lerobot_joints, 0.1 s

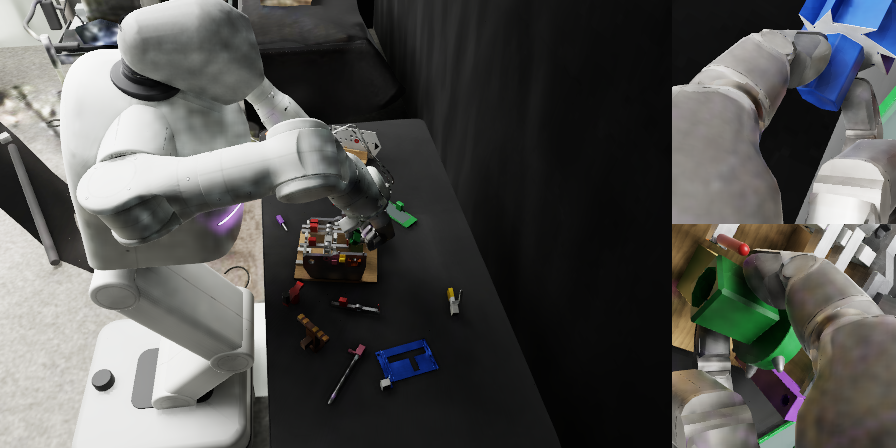R joints 118 -2 -61 83 -17 5 -25, 404 0 109, -48 10 -87, -85 16 49, 18, tips -43 -81 195, -42 -108 196, -24 -78 97, -5 -82 91, 16 -87 80. L joints 48 -47 3 60 6 26 13, 445 228 96, 30 -94 19, 42 -4 -90, 14, tips -41 84 193, -43 107 194, -25 77 99, -5 79 94, 14 83 85. Camera 259 -829 1058, 8 68 -73, 99 -12 0
{"right_j1.pos": 117.6, "right_j2.pos": -1.7, "right_j3.pos": -60.5, "right_j4.pos": 83.1, "right_j5.pos": -17.5, "right_j6.pos": 4.8, "right_j7.pos": -24.9, "right_grip.pos": 20, "right_thumb_x.pos": -43.1, "right_thumb_y.pos": -81.4, "right_thumb_z.pos": 195.2, "right_index_x.pos": -42.0, "right_index_y.pos": -107.7, "right_index_z.pos": 196.1, "right_middle_x.pos": -24.3, "right_middle_y.pos": -77.8, "right_middle_z.pos": 96.6, "right_ring_x.pos": -4.5, "right_ring_y.pos": -81.7, "right_ring_z.pos": 91.4, "right_little_x.pos": 16.2, "right_little_y.pos": -87.4, "right_little_z.pos": 80.4, "left_j1.pos": 48.0, "left_j2.pos": -46.6, "left_j3.pos": 2.8, "left_j4.pos": 59.9, "left_j5.pos": 5.9, "left_j6.pos": 26.1, "left_j7.pos": 13.3, "left_grip.pos": 15, "left_thumb_x.pos": -41.3, "left_thumb_y.pos": 83.6, "left_thumb_z.pos": 193.0, "left_index_x.pos": -42.6, "left_index_y.pos": 107.3, "left_index_z.pos": 194.4, "left_middle_x.pos": -25.3, "left_middle_y.pos": 76.8, "left_middle_z.pos": 99.3, "left_ring_x.pos": -5.3, "left_ring_y.pos": 79.2, "left_ring_z.pos": 94.0, "left_little_x.pos": 13.7, "left_little_y.pos": 82.8, "left_little_z.pos": 84.6}

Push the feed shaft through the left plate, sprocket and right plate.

{"right_j1.pos": 117.3, "right_j2.pos": -1.7, "right_j3.pos": -60.5, "right_j4.pos": 82.8, "right_j5.pos": -17.6, "right_j6.pos": 4.6, "right_j7.pos": -24.7, "right_grip.pos": 0, "right_thumb_x.pos": -43.1, "right_thumb_y.pos": -81.3, "right_thumb_z.pos": 195.3, "right_index_x.pos": -42.0, "right_index_y.pos": -107.5, "right_index_z.pos": 196.0, "right_middle_x.pos": -24.3, "right_middle_y.pos": -77.8, "right_middle_z.pos": 96.6, "right_ring_x.pos": -4.5, "right_ring_y.pos": -81.7, "right_ring_z.pos": 91.4, "right_little_x.pos": 16.2, "right_little_y.pos": -87.4, "right_little_z.pos": 80.4, "left_j1.pos": 48.0, "left_j2.pos": -46.6, "left_j3.pos": 2.8, "left_j4.pos": 59.9, "left_j5.pos": 5.9, "left_j6.pos": 26.1, "left_j7.pos": 13.3, "left_grip.pos": 0, "left_thumb_x.pos": -41.5, "left_thumb_y.pos": 83.1, "left_thumb_z.pos": 193.2, "left_index_x.pos": -42.5, "left_index_y.pos": 107.1, "left_index_z.pos": 194.3, "left_middle_x.pos": -25.3, "left_middle_y.pos": 76.8, "left_middle_z.pos": 99.3, "left_ring_x.pos": -5.3, "left_ring_y.pos": 79.2, "left_ring_z.pos": 94.0, "left_little_x.pos": 13.7, "left_little_y.pos": 82.8, "left_little_z.pos": 84.6}
